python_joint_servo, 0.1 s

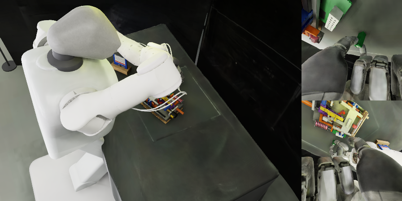R joints 132 -15 -43 105 -41 5 -39, 427 5 212, -7 -8 -99, -100 -5 8, 24, tips -48 -79 197, -45 -109 197, -27 -77 97, -8 -80 92, 11 -86 81. L joints 71 -29 -8 72 -82 -11 -32, 556 56 31, 15 -32 -94, 96 28 6, 13, tips -44 82 192, -45 103 191, -27 78 98, -5 79 94, 13 85 84. Camera -59 -776 1223, 29 53 -80, 89 -46 1
right.servo_j([2.298, -0.254, -0.744, 1.839, -0.716, 0.084, -0.689])
right.gripper.move(0.024)
right.move_thumb(-0.048, -0.079, 0.197)
right.move_index(-0.045, -0.109, 0.197)
right.move_middle(-0.027, -0.077, 0.097)
right.move_ring(-0.008, -0.080, 0.092)
right.move_little(0.011, -0.086, 0.081)
left.servo_j([1.238, -0.500, -0.134, 1.265, -1.436, -0.189, -0.567])
left.gripper.move(0.013)
left.move_thumb(-0.044, 0.082, 0.192)
left.move_index(-0.045, 0.103, 0.191)
left.move_middle(-0.027, 0.078, 0.098)
left.move_ring(-0.005, 0.079, 0.094)
left.move_little(0.013, 0.085, 0.084)

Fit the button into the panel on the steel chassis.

right.gripper.move(0.027)
right.move_thumb(-0.048, -0.080, 0.197)
right.move_index(-0.044, -0.109, 0.196)
right.move_ring(-0.008, -0.079, 0.092)
left.servo_j([1.238, -0.502, -0.130, 1.268, -1.439, -0.186, -0.568])
left.gripper.move(0.000)
left.move_thumb(-0.043, 0.083, 0.192)
